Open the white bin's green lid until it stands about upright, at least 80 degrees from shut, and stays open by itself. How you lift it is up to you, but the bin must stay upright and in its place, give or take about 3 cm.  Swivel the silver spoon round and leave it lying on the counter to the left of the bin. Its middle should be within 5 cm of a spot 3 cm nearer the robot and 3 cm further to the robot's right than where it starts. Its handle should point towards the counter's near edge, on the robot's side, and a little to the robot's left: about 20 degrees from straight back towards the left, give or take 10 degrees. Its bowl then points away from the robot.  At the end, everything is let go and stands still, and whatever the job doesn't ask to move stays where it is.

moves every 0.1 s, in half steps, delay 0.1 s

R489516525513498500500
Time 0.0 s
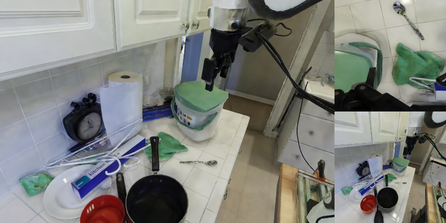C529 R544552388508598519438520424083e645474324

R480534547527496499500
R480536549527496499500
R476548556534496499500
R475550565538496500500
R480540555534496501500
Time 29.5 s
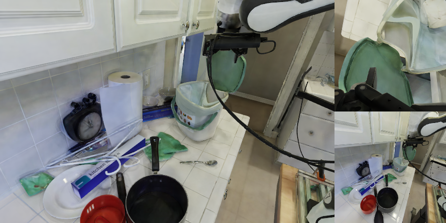C529 R555549424516589543403507521083e640474326

R481608378490588547500
R478620394489590544500
R473630406488592542500
R474642427485594539500
R470654442485594537500
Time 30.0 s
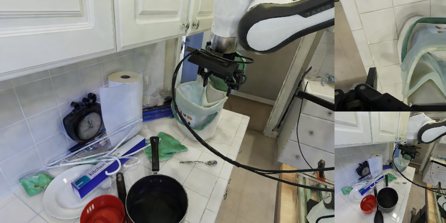C529 R549570403510596525428490569083e639474325

R470662466481596532500
R470668480480598528500
R472672492478598524500
R470672499477600520500
R473658501482576514500
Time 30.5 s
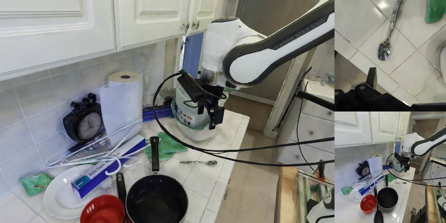C529 R543599396503600507479494598083e628475336

R473644501488554508500
R481596500494532506500
R485552501499520504500
R490516508501514504500
R492498509503510503500
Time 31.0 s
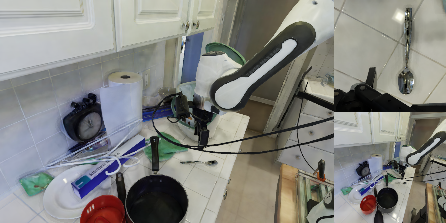C529 R540618395502600499499501600083e618478348

R497494509505508503500
R500496506503508503500
R502498506503508501500
R502498506503508501500
R502498506503508501500
R503500503503508501500
R503500503503506501500
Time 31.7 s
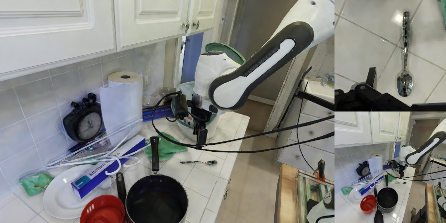C529 R539617396501600499501501600083e617478349

R503500503503506501500
R503500503
R503500503
R503500503
R503500503
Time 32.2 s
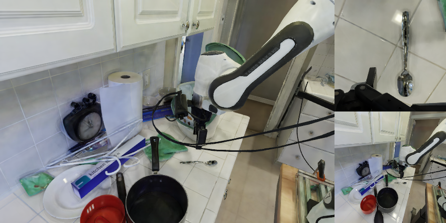C529 R539617396501600499502501600083e618478349

R503500503
hold
hold
R504500501
R506502498
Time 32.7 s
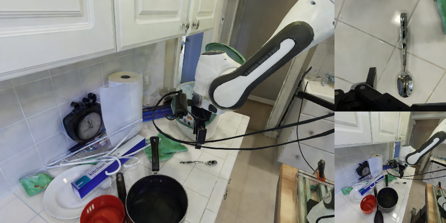C529 R539617397500600500504500600083e618478349

R506500498
R504500499
R504500501
R504500501
R515528499502498499460
R525556498502498499460
R531578498502500499460
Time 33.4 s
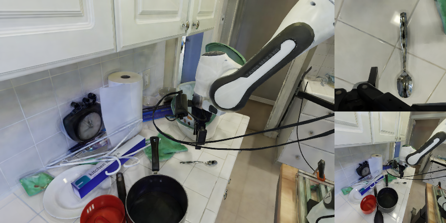C529 R540619396500600501503499600071e617479350

R531592498500500500466
R525592500499500498475
R520582502499500498484
R511564503499500498493
R505552503e459522518
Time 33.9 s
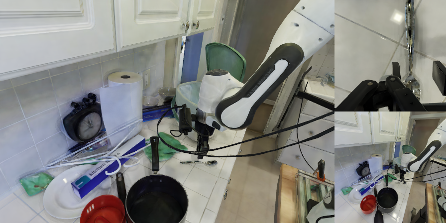C529 R545634396500600501504499600037e612482356

R501544504e460518507
R498536501
R495532497
R496526499
R497524503
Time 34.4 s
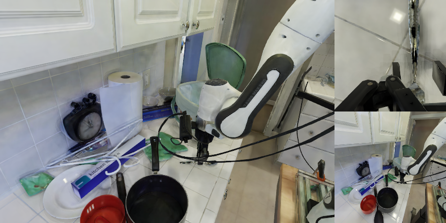C529 R545640396500600501504499600037e607485359

R497524505e468512494
R495524504e465514490
R492522503
R492516501
R493512504
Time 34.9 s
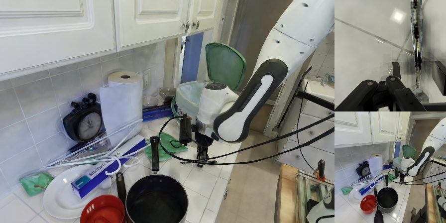C529 R546643395500600501505499600037e604486358

R494508508
R495506510
R494504508
R494504508
R494504506
